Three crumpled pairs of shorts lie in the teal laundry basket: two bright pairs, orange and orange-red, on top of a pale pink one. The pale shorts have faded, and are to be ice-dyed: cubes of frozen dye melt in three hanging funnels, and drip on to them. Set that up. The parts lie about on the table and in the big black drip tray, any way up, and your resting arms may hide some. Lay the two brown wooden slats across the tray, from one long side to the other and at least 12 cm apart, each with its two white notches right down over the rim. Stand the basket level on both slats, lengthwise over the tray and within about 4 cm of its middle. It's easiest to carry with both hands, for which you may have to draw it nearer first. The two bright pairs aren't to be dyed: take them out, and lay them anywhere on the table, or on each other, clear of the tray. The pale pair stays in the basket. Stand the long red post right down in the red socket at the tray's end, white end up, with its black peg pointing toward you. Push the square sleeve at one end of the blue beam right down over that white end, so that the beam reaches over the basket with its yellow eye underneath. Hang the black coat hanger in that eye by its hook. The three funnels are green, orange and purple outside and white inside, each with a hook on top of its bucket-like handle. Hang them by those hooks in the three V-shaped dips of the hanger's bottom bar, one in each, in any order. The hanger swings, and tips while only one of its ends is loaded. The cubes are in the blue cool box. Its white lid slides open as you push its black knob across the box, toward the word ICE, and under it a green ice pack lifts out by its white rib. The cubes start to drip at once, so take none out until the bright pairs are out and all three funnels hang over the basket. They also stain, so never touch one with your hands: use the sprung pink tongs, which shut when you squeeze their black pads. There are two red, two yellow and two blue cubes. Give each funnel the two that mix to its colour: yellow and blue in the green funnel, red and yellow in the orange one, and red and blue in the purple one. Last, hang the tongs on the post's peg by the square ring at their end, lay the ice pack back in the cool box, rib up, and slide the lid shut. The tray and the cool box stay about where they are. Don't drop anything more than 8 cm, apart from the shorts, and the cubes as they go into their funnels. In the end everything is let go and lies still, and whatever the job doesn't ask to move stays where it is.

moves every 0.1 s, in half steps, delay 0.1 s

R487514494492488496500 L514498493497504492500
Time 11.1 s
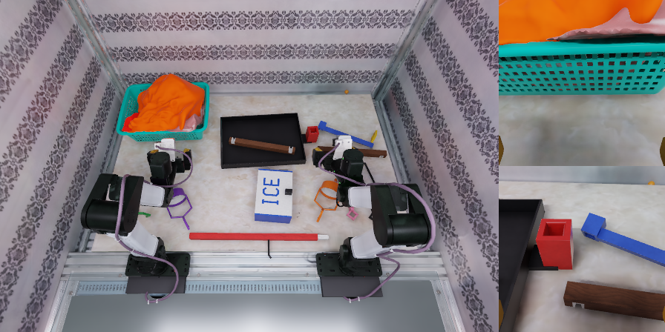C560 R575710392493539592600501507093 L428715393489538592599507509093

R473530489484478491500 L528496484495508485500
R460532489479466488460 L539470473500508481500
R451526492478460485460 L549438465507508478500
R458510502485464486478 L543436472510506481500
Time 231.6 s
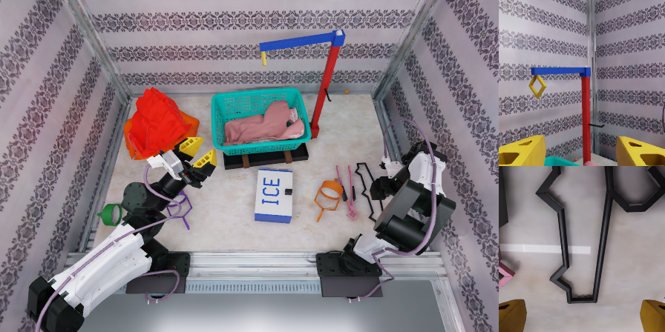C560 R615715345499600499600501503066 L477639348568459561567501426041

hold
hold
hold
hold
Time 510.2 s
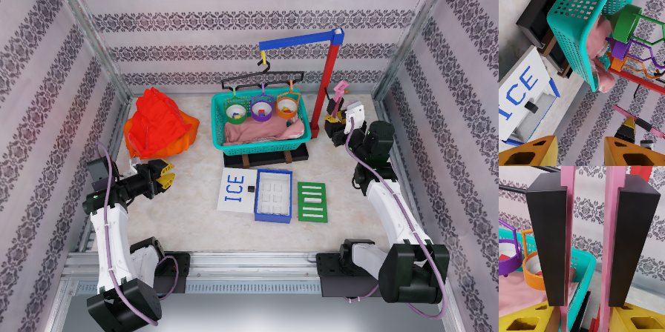C560 R566663390460515590590490542027 L445679351568539562507413548026

R512580485480482497500
R520588491476482498500
R535594496473484497500
R530602502473486501500
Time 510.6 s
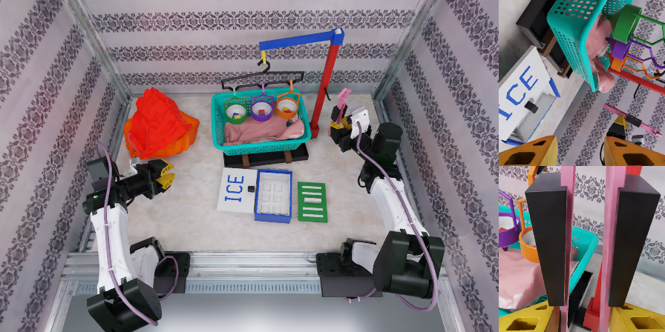C560 R570671391456523587588492547027 L445679351568539562507413548026

R515596505475486502500
R501572504482488504500
R487558505490490501500
R477544508496492501500
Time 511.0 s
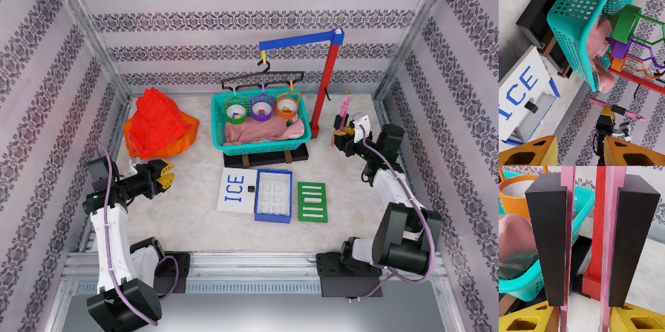C560 R575685393453534582587499550027 L445679351568539562507413548026

R477532506501494502500
R475530507503494501500
R477528506
R477530506
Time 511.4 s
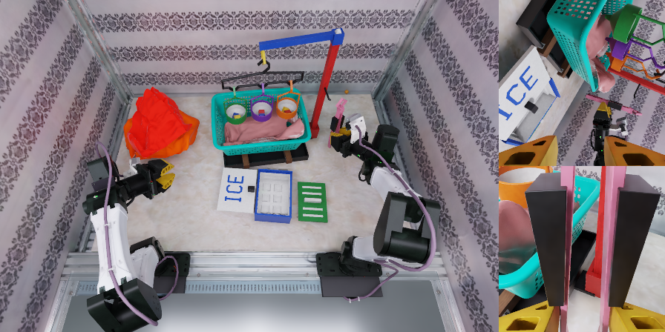C560 R573690396451534580585500552027 L445679351568539562507413548026

R484526502
R487522500
R488520502
R485526501
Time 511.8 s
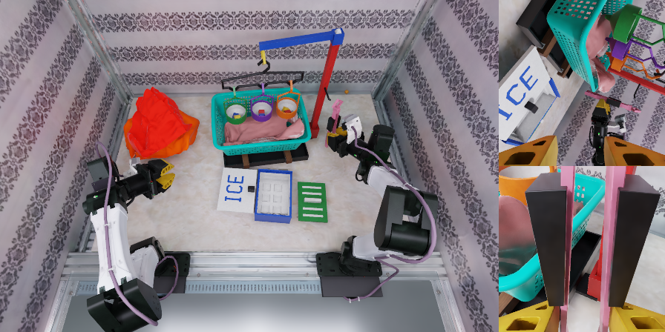C560 R571692397450533580584498554027 L445679351568539562507413548026

R485530501
R487530500497504503500
R489524500497504503500
R490518495497504503500
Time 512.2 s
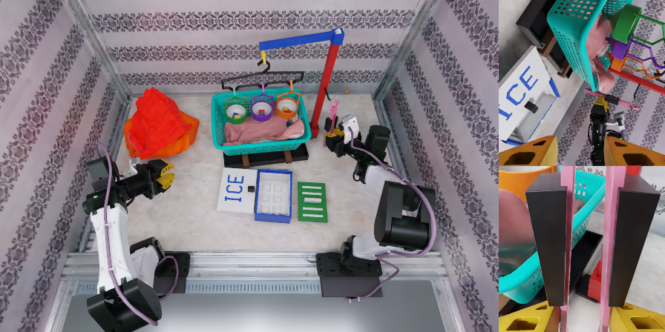C560 R570694399450533580584497554027 L445679351568539562507413548026

R494514494497504503500
R495514491496504506500
R495516491496504506500
R495516491496502506500
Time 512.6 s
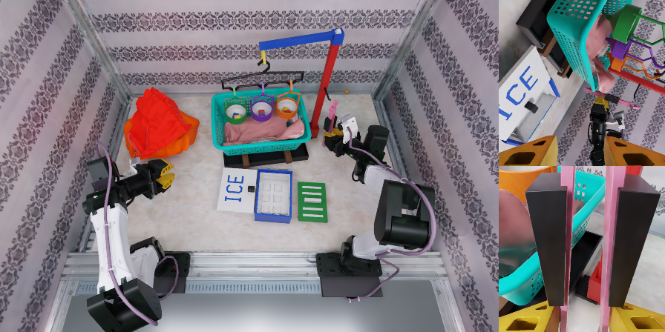C560 R570695399450533580585497553027 L445679351568539562507413548026

R495512493
R497504497
hold
hold
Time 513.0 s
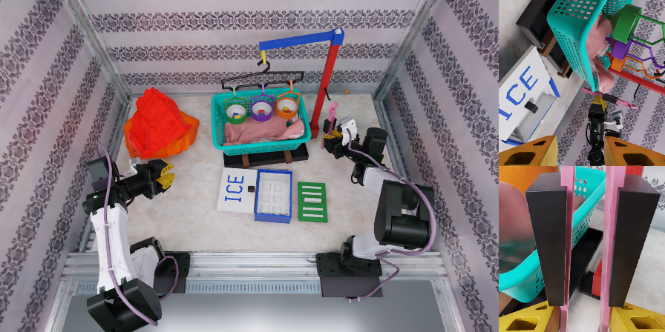C560 R569696398450533580585500553027 L445679351568539562507413548026

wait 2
R498502507
R496500514
R497500520
R498494524504498499500
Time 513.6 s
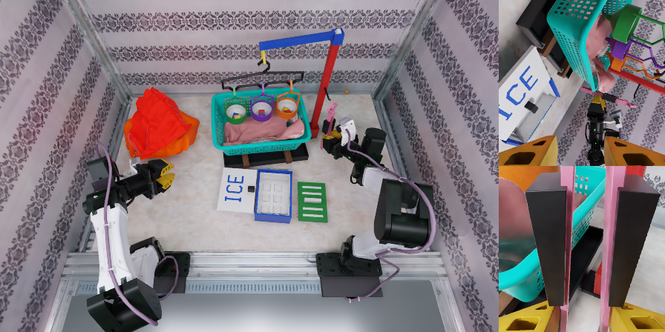C560 R568698398450535579585501553027 L445679351568539562507413548026

R500484530506498498500
R499474534510498499500
R498468535510498499500
R499470532510498499500
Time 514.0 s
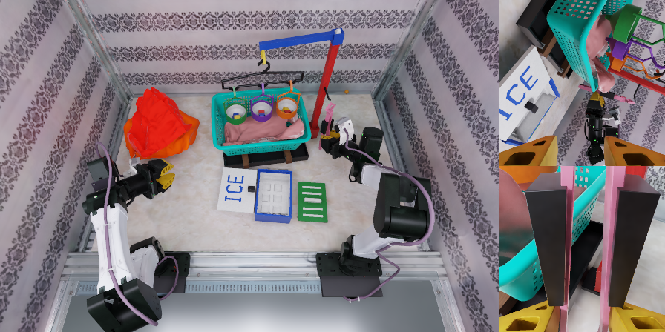C560 R568700401449535579584502554027 L445679351568539562507413548026

R499474532508500499500
R501476532508500499500
R500476530508500499500
R500476530508500499500
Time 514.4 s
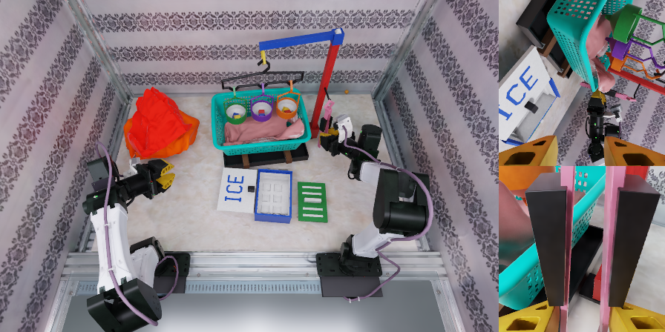C560 R567700403449535579584501554027 L445679351568539562507413548026

R501476532508500499500
R501478532508500497500
R501478534508500497500
R499478534506500498500
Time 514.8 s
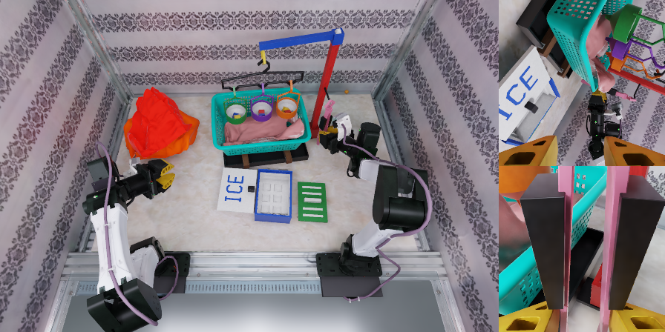C560 R567700405449535579584501554027 L445679351568539562507413548026

R500480536506500498500
R499480534506500500500
R499482532506500500500
R501484532506500500500
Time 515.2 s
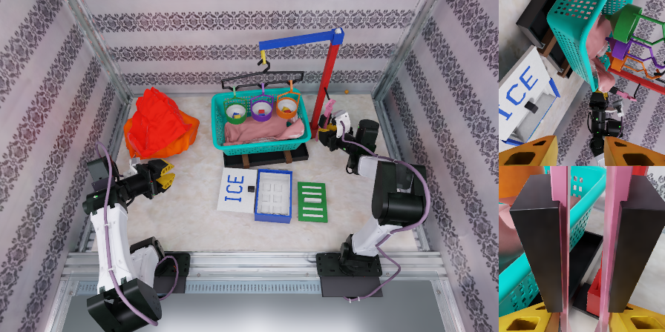C560 R567700408449534579584501554027 L445679351568539562507413548026

R501488532
R500488530
R500488523
R500486519
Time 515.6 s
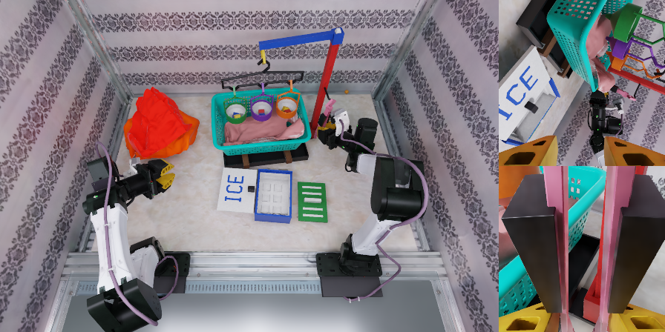C560 R566701411448534579584501555027 L445679351568539562507413548026

R500482519
R502482516
R502482516
R501484515
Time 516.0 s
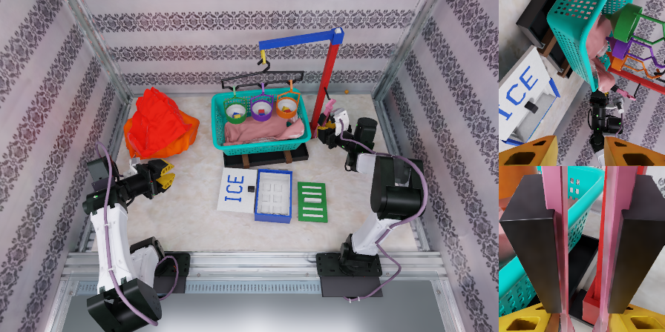C560 R567700412449533579584500555027 L445679351568539562507413548026

R501490508
R499496504
hold
R501506497
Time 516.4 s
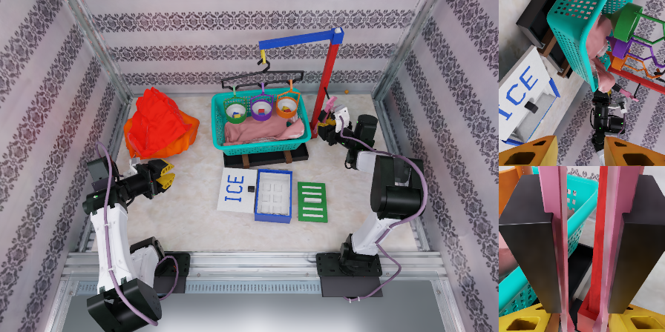C560 R566698413449531580584499555027 L445679351568539562507413548026

R501506497
R501506497
R501506497
R501506497
R501506497
R501506497
R501506497
R501506497
R501506497
R501506497
R501506497
R501506497
R499506498
R499504498
R499504498
R502504489
R503502480
R503500473495502498500
R503496467495502498500
R505480466494506494500
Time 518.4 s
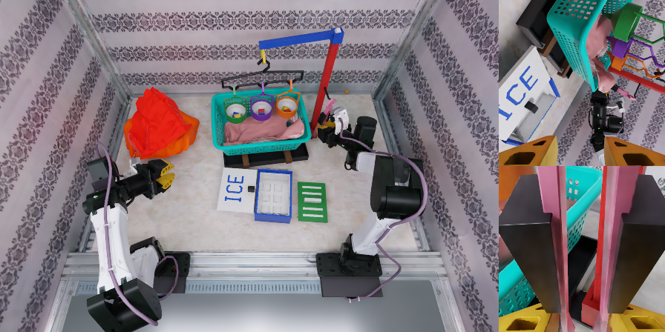C560 R566703411449537578584503554027 L445679351568539562507413548026

R507462466497506492500
R509456465494508489500
R507464461492510488500
R507472461486510486500
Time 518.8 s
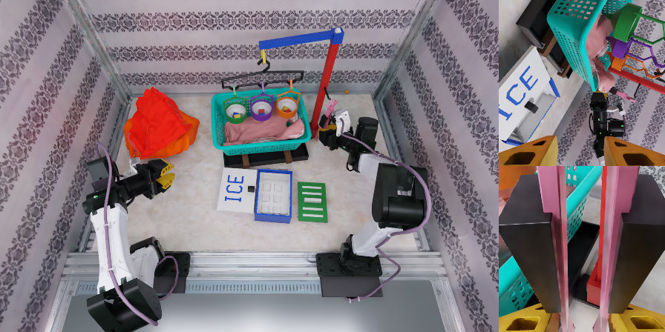C560 R568700406454543577587505549027 L445679351568539562507413548026

R506474464488508485500
R503472471493504487500
R501466478498502488500
R501458485500502489500
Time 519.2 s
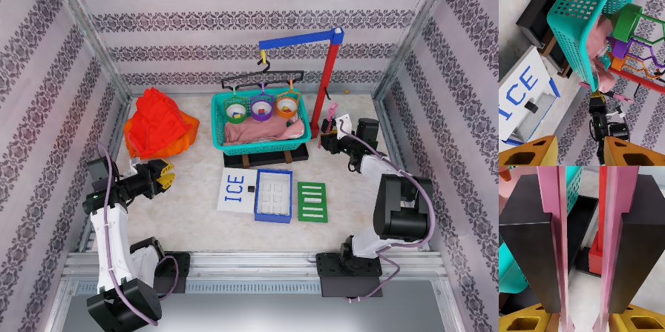C560 R569702401459553574589507544027 L445679351568539562507413548026

R500450489504502488500
R499446496507500489500
R498446501509500488500
R497450510512498492500
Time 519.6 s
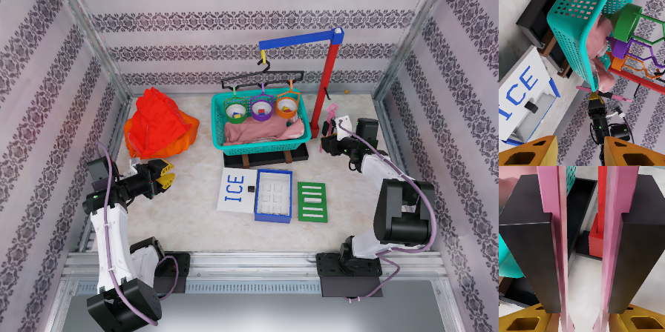C560 R570703399463560571591508541027 L445679351568539562507413548026

R495450517514496493500
R495450517517496494500
R495450517517496494500
R494456513515494495500
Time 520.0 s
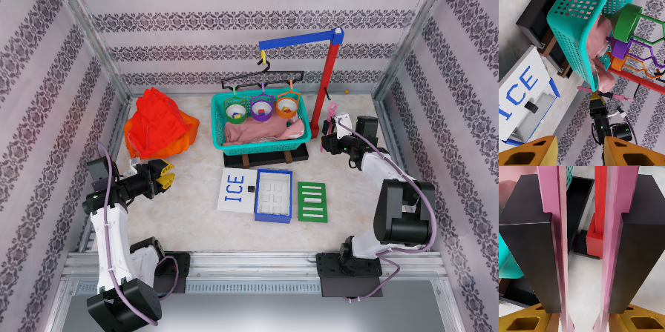C560 R570702399464561571591507540027 L445679351568539562507413548026

R494456513515494495500
R494456513515494495500
R493458511515494495500
R494462508515496495500
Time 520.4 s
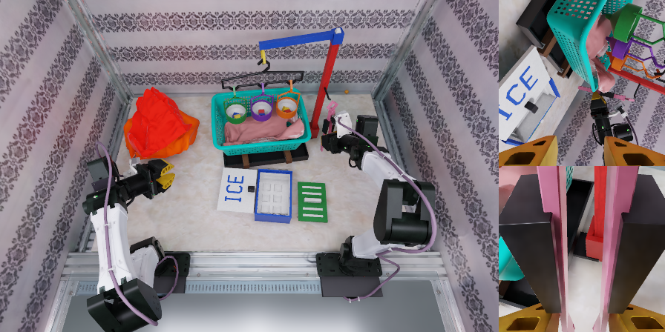C560 R570701400464561571591506541027 L445679351568539562507413548026

R496470506512496498500
R498474505510498499500
R499480504508500499500
R499486504506500500500
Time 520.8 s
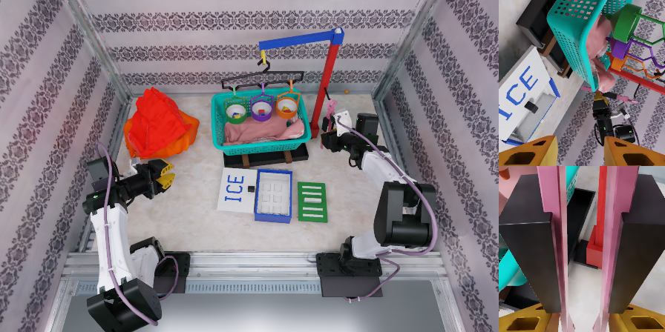C560 R569698400464559573591503542027 L445679351568539562507413548026

R499490504
R499494504
R499496504
hold
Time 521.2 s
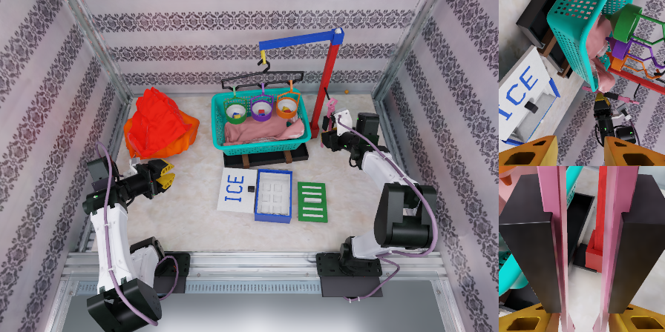C560 R569697400464557574590502542027 L445679351568539562507413548026

hold
hold
hold
hold
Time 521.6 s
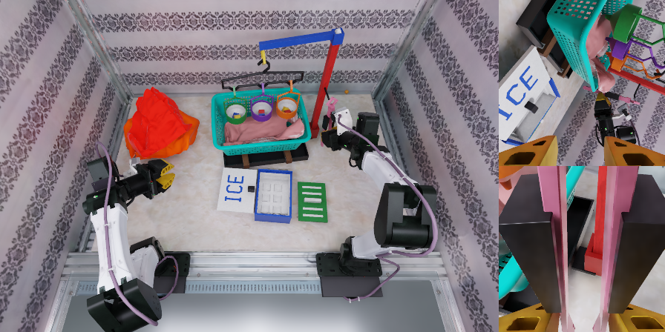C560 R569696401464557574590502543027 L445679351568539562507413548026

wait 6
R499504503
R498504505
R499504509501498502500
R498506511
R498506513
R497510516
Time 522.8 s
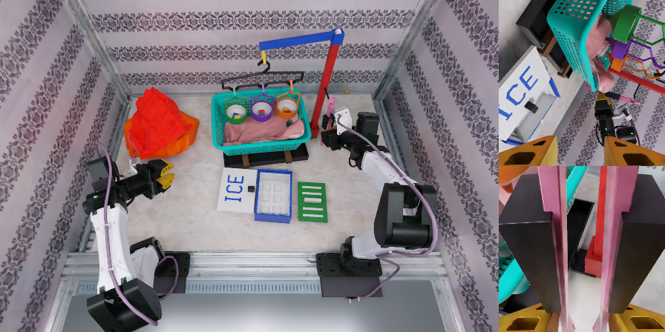C560 R569695401464556575590501543027 L445679351568539562507413548026

R497512516499498503500
R495518517
R495520517
R493520517
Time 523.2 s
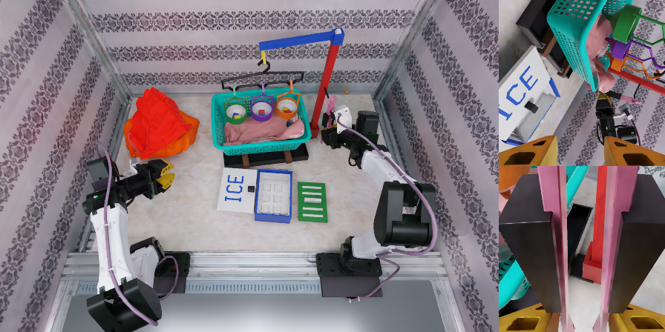C560 R569695403464555575590501543027 L445679351568539562507413548026

R495518517
R495518517
R496518512
R497518510
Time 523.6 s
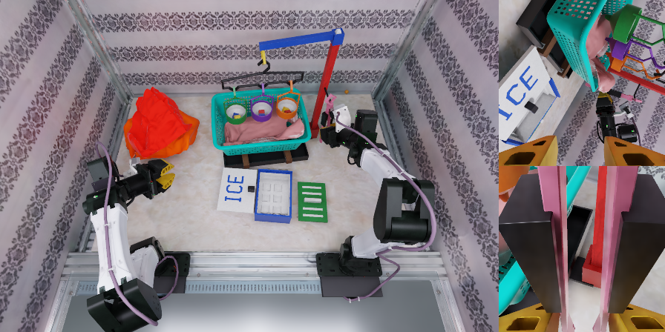C560 R568695404463554575590500544027 L445679351568539562507413548026

R498518507
R498518507
R498518507
R498518507
R498516505
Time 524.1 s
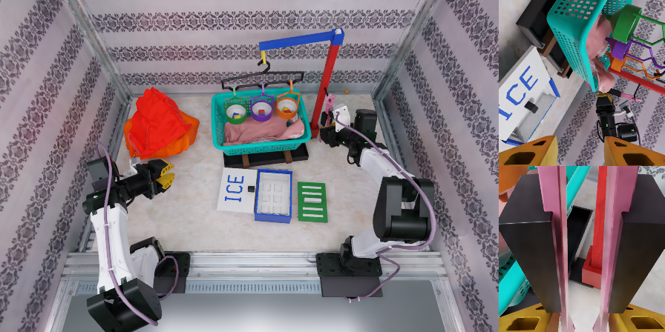C560 R568697405463555575590501544027 L445679351568539562507413548026

R499508503
hold
hold
hold
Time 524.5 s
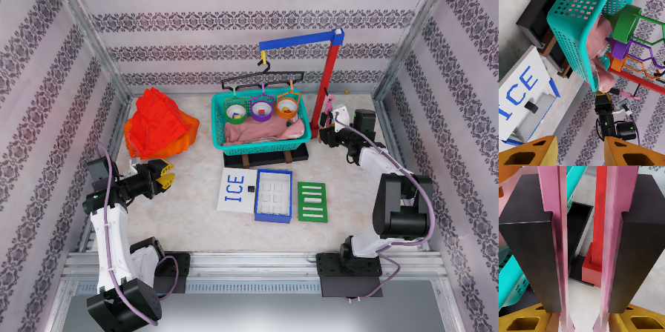C560 R568697405463556574590501544027 L445679351568539562507413548026

hold
hold
hold
R497502503
R496504508
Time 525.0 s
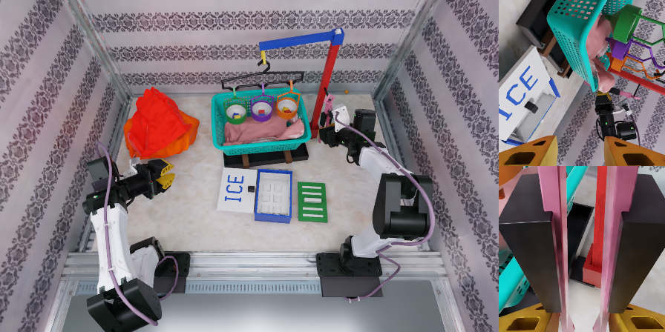C560 R568698405463556574590502544027 L445679351568539562507413548026

R498504511500498500500
R496502512
R496500512
R496498512
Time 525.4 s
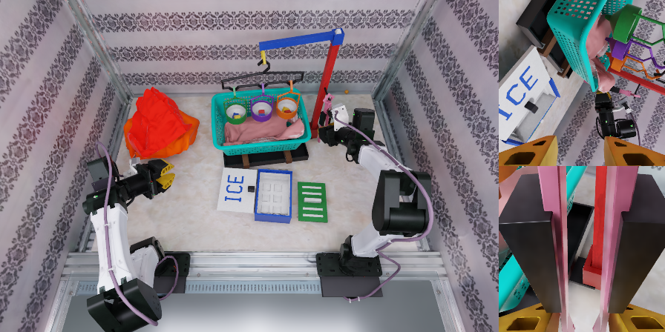C560 R568699407462556574590503544027 L445679351568539562507413548026

R496498514
R496500514
R496502514
R498502511
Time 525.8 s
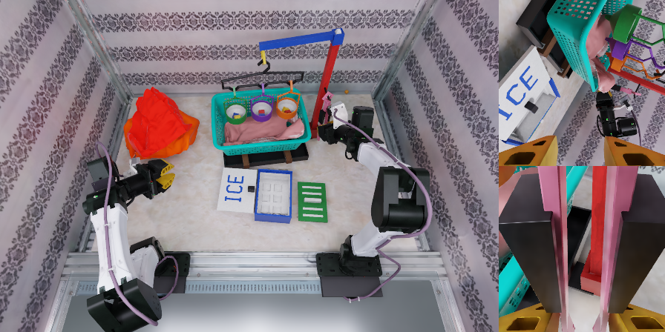C560 R567699409462556574590503544027 L445679351568539562507413548026

R499506509
R498508507
R499506504
R499504503
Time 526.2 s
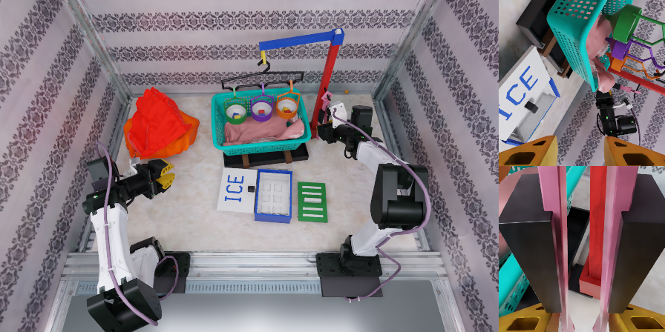C560 R567700411462556574589503545027 L445679351568539562507413548026

hold
hold
hold
hold
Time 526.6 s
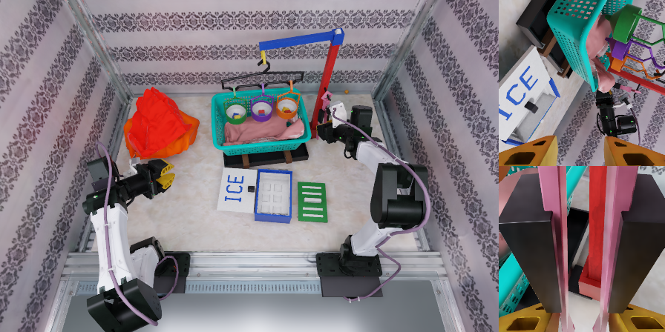C560 R567700411462555574589502545027 L445679351568539562507413548026

R499500498500500500526
R499500498500500500526
R499500498500500500513
hold
